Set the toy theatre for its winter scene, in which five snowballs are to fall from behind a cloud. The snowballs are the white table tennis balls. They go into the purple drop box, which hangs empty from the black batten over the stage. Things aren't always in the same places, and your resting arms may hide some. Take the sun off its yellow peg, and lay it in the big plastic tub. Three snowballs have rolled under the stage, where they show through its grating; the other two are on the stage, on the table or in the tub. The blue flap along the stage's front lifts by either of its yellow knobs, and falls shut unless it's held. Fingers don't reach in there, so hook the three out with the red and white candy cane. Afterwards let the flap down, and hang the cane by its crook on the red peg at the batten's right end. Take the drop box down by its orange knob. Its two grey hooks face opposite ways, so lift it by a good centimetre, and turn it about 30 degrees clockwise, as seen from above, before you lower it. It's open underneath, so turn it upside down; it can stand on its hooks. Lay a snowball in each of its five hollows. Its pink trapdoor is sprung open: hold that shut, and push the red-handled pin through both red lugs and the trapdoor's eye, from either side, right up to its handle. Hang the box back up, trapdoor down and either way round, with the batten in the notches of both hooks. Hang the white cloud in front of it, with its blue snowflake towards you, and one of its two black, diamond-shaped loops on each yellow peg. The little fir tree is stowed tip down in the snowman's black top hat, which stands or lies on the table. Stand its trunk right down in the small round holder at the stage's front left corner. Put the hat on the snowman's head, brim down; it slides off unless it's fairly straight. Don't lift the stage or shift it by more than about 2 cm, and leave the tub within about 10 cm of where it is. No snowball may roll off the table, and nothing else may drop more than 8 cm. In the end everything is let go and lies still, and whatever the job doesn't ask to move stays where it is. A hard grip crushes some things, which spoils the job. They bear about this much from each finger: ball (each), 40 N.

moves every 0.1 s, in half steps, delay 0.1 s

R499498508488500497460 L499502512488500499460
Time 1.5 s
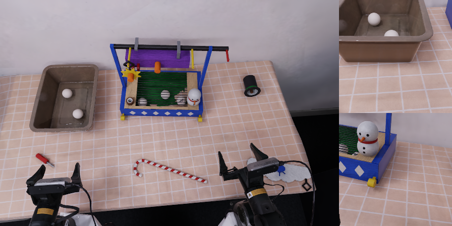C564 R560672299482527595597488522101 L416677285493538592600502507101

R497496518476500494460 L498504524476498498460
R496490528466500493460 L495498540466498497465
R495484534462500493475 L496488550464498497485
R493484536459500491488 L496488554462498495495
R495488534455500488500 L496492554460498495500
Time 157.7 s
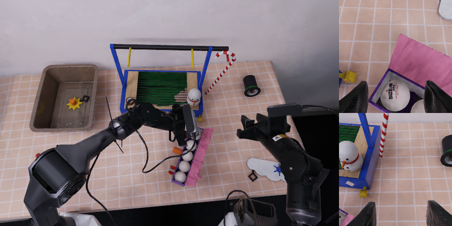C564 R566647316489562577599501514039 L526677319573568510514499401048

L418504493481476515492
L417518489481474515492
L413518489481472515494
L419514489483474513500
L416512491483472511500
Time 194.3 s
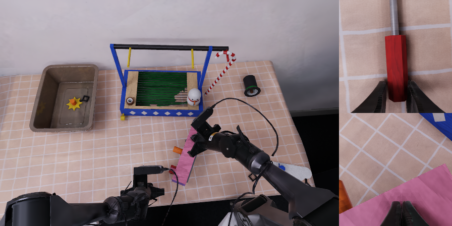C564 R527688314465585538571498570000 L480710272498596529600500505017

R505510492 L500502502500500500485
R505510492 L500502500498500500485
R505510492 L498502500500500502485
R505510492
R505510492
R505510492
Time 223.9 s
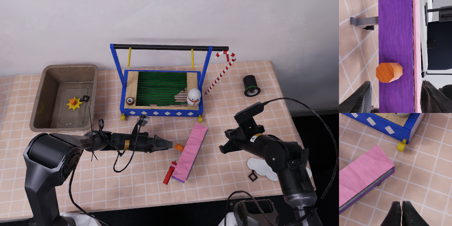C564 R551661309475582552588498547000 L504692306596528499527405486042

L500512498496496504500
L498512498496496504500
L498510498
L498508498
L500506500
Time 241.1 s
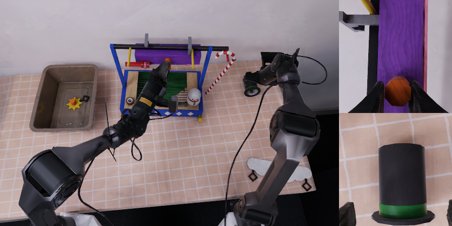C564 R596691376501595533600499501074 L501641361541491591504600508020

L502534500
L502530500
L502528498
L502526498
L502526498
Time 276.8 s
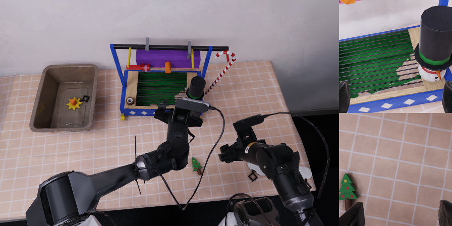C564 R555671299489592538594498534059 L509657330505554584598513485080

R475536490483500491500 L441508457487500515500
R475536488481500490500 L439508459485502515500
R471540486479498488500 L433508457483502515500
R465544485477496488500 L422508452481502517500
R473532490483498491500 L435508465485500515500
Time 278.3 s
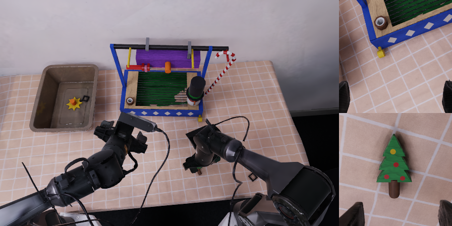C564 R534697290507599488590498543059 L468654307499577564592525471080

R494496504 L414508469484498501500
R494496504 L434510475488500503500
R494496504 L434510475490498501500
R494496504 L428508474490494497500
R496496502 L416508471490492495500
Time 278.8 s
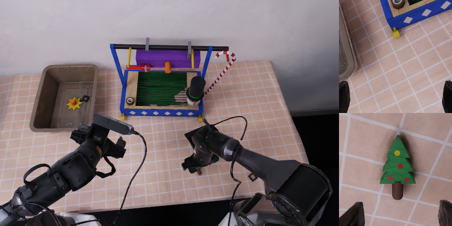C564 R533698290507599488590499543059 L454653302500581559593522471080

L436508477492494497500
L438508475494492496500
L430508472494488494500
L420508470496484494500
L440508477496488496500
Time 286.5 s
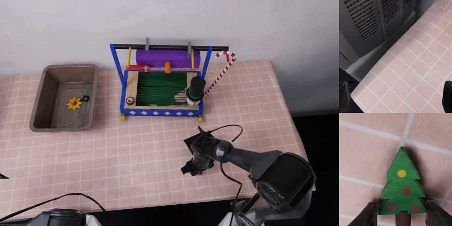C564 R534710289507599489590498543038 L360646265449575542565502576080

R500500500500500500495
R500500500500500500506
hold
hold
hold
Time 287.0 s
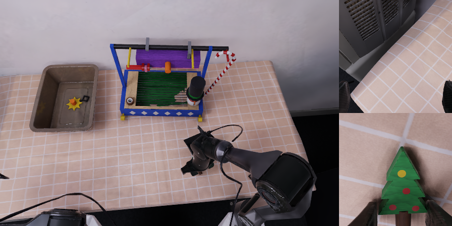C564 R534710289507599489590498543037 L360646265449575542565502576080

R498464502
R496426504502500502500
R478406522513498515500
R463404535522496524500
R448432548530496530500
R442454553533494533500
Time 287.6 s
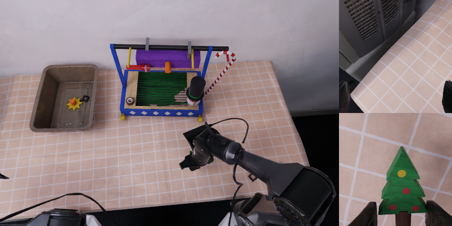C564 R530697293499600497590503543037 L360646265449575542565502576080

R437470561535492535500
R428472568539492537500
R450480546528494526500
R452478546528494522500
R446478550530492524500
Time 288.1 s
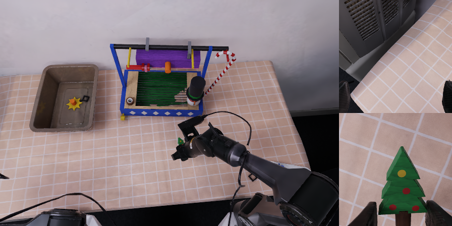C564 R519693303479597515588511547037 L360646265449575542565502576080

R452480544526492520500
R448480548528492520500
R444482554530494520500
R448482548527494518500
R446480552529494518500
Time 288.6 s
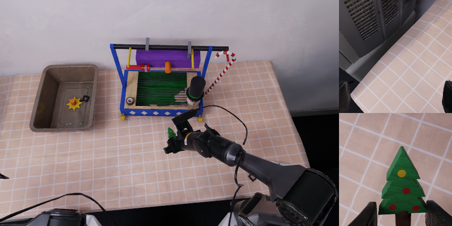C564 R509691313464588533584514553037 L360646265449575542565502576080

R439476557532494521500
R442474553531494519500
R437468559534494521500
R433464563536494521500
R439466557535496519500
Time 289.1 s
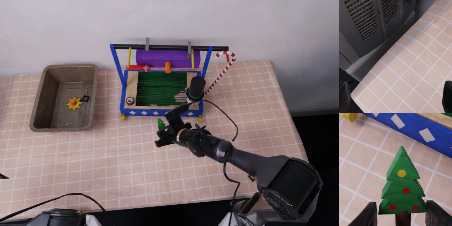C564 R498690322454576546581515557037 L360646265449575542565502576080

R437462559537496519500
R435462563539498519500
R441464557535498519500
R439462559537498519500
R435460563538498521500
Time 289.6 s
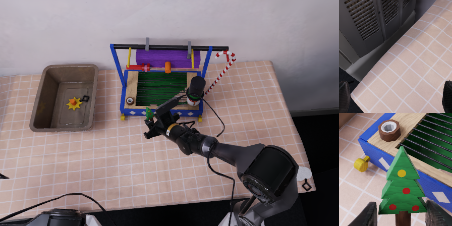C564 R487687334445559559578511561037 L360646265449575542565502576080

R442460552535496517500
R440458553537498517500
R438458553541498517500
R446462546537500515500
R454462542533502515500
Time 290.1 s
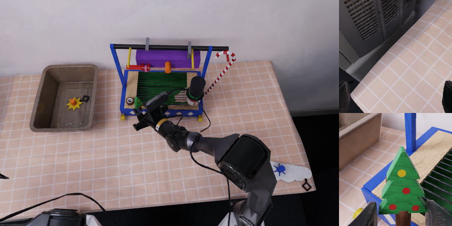C564 R476684344440539570577505563037 L360646265449575542565502576080

R459462539531502515500
R463462537529502514500
R468464530525502512500
R474476522521502510500
R481484517515500509500
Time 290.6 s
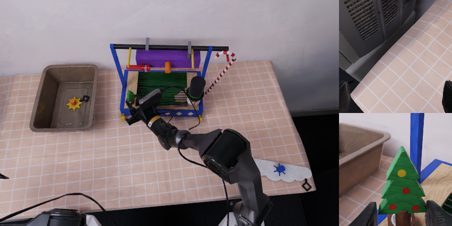C564 R469682351439523576578501563037 L360646265449575542565502576080

R485490513513500507500
R487492511511500507500
R487490511511500507500
R485490509511500507500
R485484507511500507500
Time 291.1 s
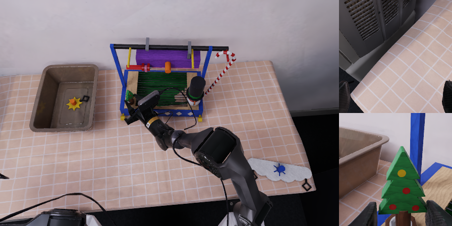C564 R467685353439518577579499562037 L360646265449575542565502576080

R488480505509498507500
R492478503508498505500
R494476504506500504500
R492476503506500504500
R492476503506498504500
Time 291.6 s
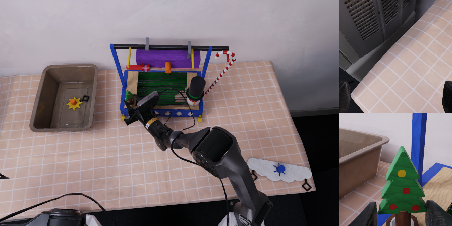C564 R466686354439516578579499562037 L360646265449575542565502576080

R494480504506498502500
R498486502
R498490500
R498492500
R500494500
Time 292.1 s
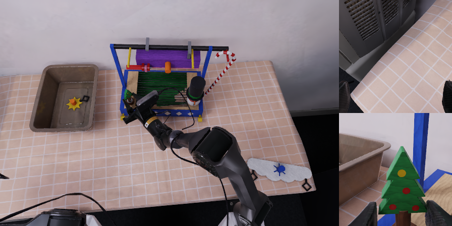C564 R466684354439514578578499562037 L360646265449575542565502576080

R500494500
R500494500
hold
hold
hold
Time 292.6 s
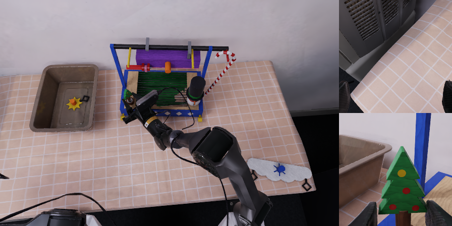C564 R465683354438513577578499563037 L360646265449575542565502576080

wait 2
R502510504498502504509
R503518508498504506500
R502518506498502506500
R502518504
R502526504
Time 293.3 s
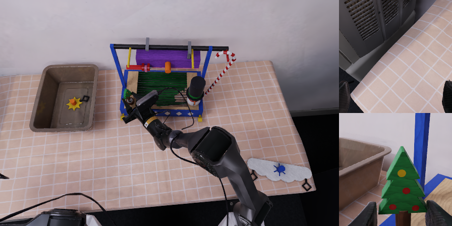C564 R465683354438512578578499562038 L360646265449575542565502576080

R502530504
R504530504
R504530502
R504528504
R504526504
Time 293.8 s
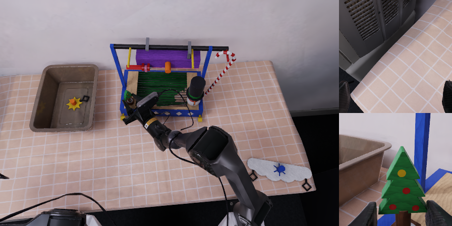C564 R465686354438511578578499562038 L360646265449575542565502576080

R504530504
R504530504
R504530504
R504528502
R504528500
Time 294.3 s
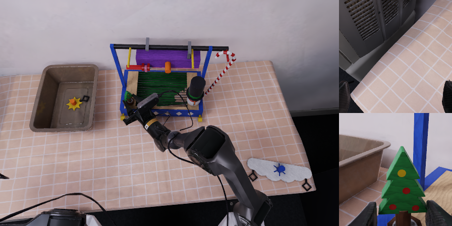C564 R465688355438510578578500562038 L360646265449575542565502576080

R504528500494502498500
R504528500494502498500
R504526500494500498500
R504524500494500498500
R502522500494500496500
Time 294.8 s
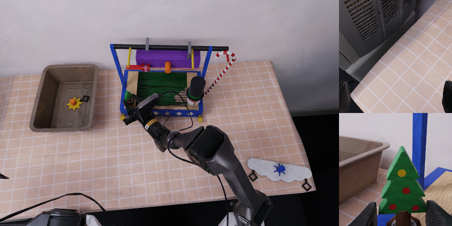C564 R465688355438509578579500562038 L360646265449575542565502576080

R502522500494500496500
R502520500496500496500
R502520500496500496500
R502520500496500496500
R502520500494500496500
R502520500494500496500
R502520500494500496500
R502518498496500496500
R502518498496500496500
R502518500494500496500
R502518500494500496500
R502518500496500496500
R502518500496500496500
R502516500
R502516498496500496500
R502518500496500496500
R502516500496500496500
R502516498496500496500
R502516498496500496500
R502516500494500496500
R502508498494500496500
R502500498
R504494498
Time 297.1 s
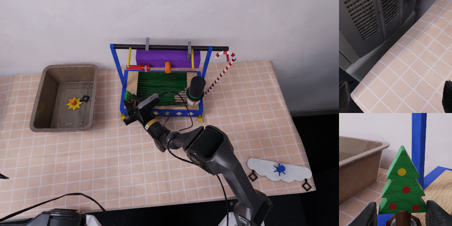C564 R465688355439509578579501562038 L360646265449575542565502576080

R504492498498500498500
R504490498
R504482498
R504488498
R504494498
R504500498
R502500498
R502506498
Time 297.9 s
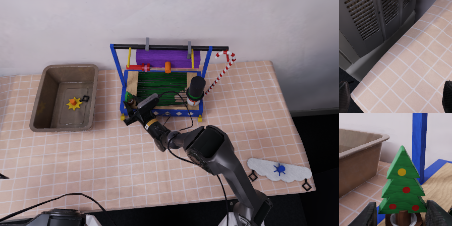C564 R465690355439512578579501562038 L360646265449575542565502576080

R502512498
R502516498
R502516500
R502516498
R502518498
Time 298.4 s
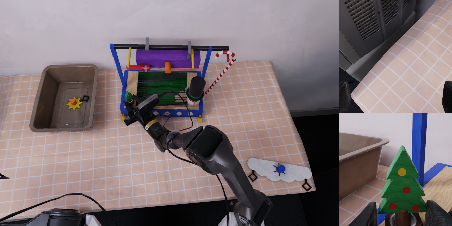C564 R465690355439510578579500562038 L360646265449575542565502576080

R502518498
R502516498
R502518498
R502518498
R502518498
R502518498
R502518498
R502518498
R502518498
R502518498
R504510498
R504502498
R504498498
R504496498
R502496498
R502496498500502502500
R502496498
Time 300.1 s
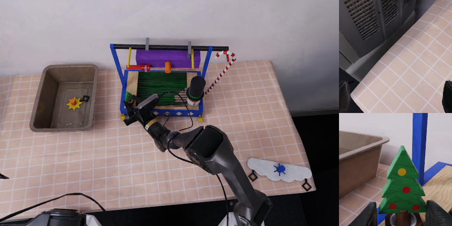C564 R465690355438511578579500562038 L360646265449575542565502576080

R502494498
R500500498
R500506498
R500506498
R502510498
R502518498
R502518498
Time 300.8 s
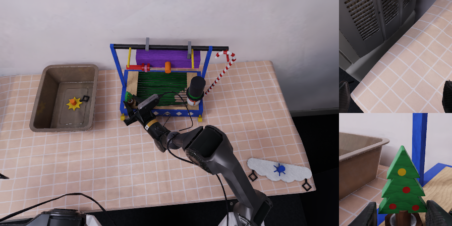C564 R465690355439510578579500562038 L360646265449575542565502576080

R500516498
R500518498
R500518498
R500518498
R502518498
R502518500
R502518500
R500518498
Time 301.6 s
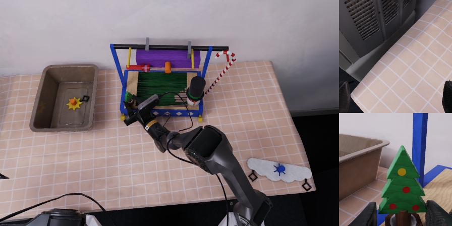C564 R465690355439508578579499562038 L360646265449575542565502576080

R500518498
R500518498
R502518500
R502518500
R502508500
R502498498
R502492498
R502488498
R502492498
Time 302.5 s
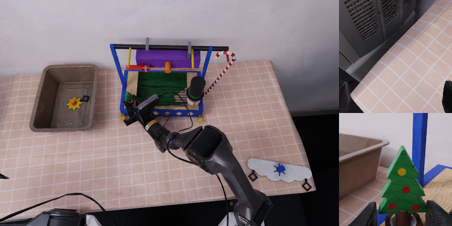C564 R465690355439509578579499562038 L360646265449575542565502576080

R502496498500500504500
R502496498
R502494498
R502500498
R502506496
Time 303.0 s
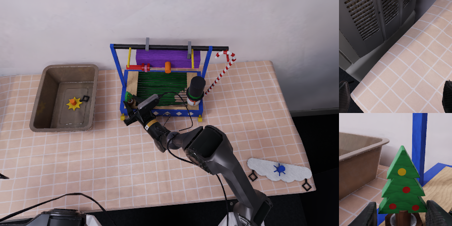C564 R465690355439510578579500562038 L360646265449575542565502576080

R502508496
R502514498
R500520498
R500520498
R500520498
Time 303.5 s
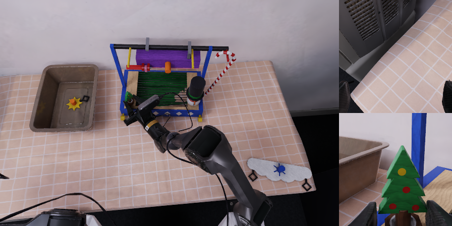C564 R465689355439506579579500561038 L360646265449575542565502576080

R500520498
R500522498
R500522498
R500520498
R500522498494500498500
R500522498494500498500
R500522498494500498500
R500522498494500498500
R500522498494500498500
R500522498494500498500
R500522498494500498500
R500514498489500493500
R500508498483500489500
R500500500479500484500
R502494500479500484500
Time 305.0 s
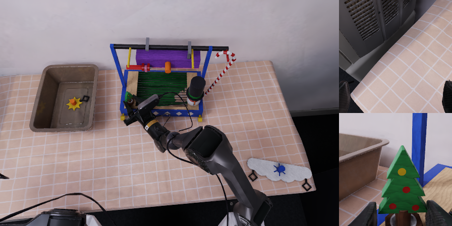C564 R465690355439511578579500562038 L360646265449575542565502576080

R502488500485500487500
R502482498491500491500
R500488498496498494500
R500492498
R500498500
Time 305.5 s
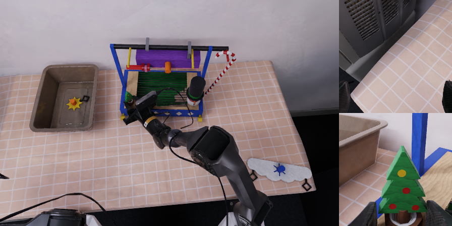C564 R465691355440524576579501561038 L360646265449575542565502576080

hold
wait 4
R500498500502500498520
R502498500502500498520
R500492500502500500510
R502490502
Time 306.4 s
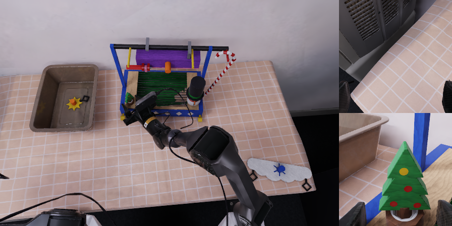C564 R465692354440525576578500562056 L360646265449575542565502576080

R502490502
R502490502
R520484480
R538478455
R538476455
R544476457502498494495
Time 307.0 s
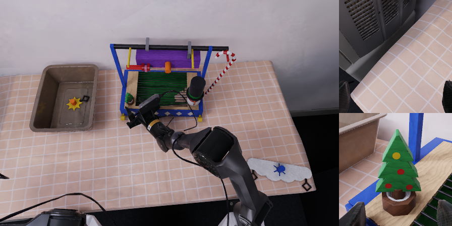C564 R470693351441528576579498562057 L360646265449575542565502576080

R552472458503494488495
R556472458503494484495
R561478463504490476500
R567486467505488468500
R554488478504490472500
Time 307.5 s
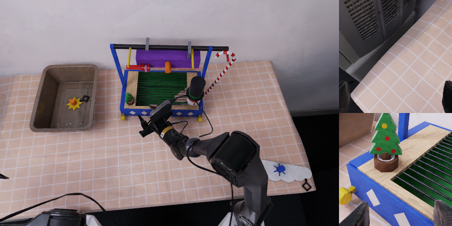C564 R483691342443537573576491564050 L360646265449575542565502576080

R556490478504488472500
R562492475502488470500
R558492475504488472500
R560494475504488472500
R564494473504488470500
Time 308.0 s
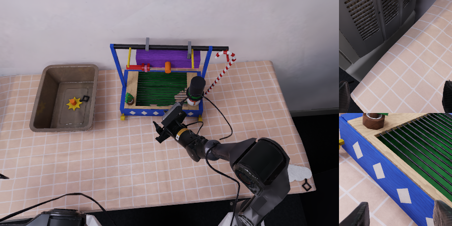C564 R496692337447549569569478569050 L360646265449575542565502576080

R562494475504488472500
R564494473504488470500
R568494473504488470500
R564496475504488470500
R568496475504488470500
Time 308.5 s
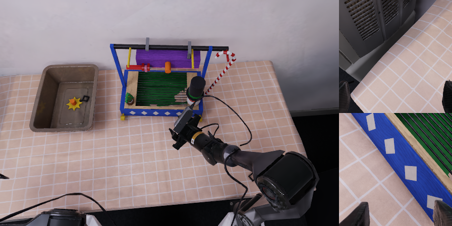C564 R511692331453560565558465574050 L360646265449575542565502576080

R570498474505488468500
R568496475504490470500
R568498475505490468500
R572498476503490468500
R570498476503492468500
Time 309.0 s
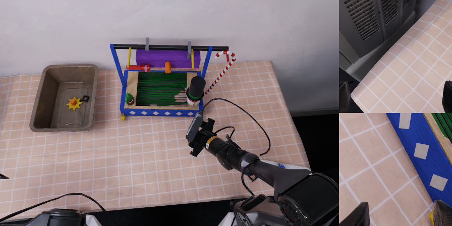C564 R528693324464570562543453577050 L360646265449575542565502576080

R572500476502492470500
R576500474500494470500
R576500474500494470500
R578500474498494470500
R580500474496496470500
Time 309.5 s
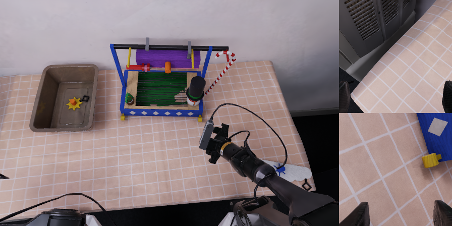C564 R544695318479577560529446579050 L360646265449575542565502576080

R582500474494496469500
R556498482495496482500
R554498480493498483500
R562498479491500481500
R574500474490504477500
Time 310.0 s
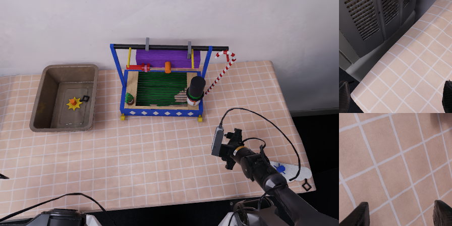C564 R559696312493583556518446582050 L360646265449575542565502576080

R552498480491502483500
R554498480489502483500
R564496477488502479500
R572494478486502477500
R576492478482504476500
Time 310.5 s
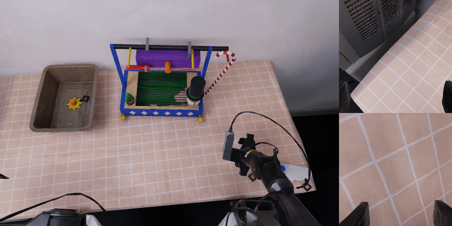C564 R571697306504588547516453587050 L360646265449575542565502576080

R580490476478504476500
R570490480480504478500
R572492476476502480500
R574492472471504482500
R564492477475502486500
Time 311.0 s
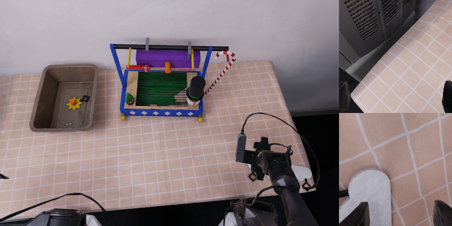C564 R587697299521593531514466593050 L360646265449575542565502576080

R562492475473502488500
R560494477473502490500
R556492478473502492500
R539492487480500494500
R533492491484498495500
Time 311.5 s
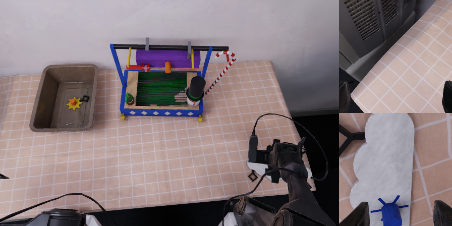C564 R599697293527596512516484597050 L360646265449575542565502576080

R531494492486498497500
R531494492486498497500
R527494494488498497500
R524494496488498497500
R522492498490498497500
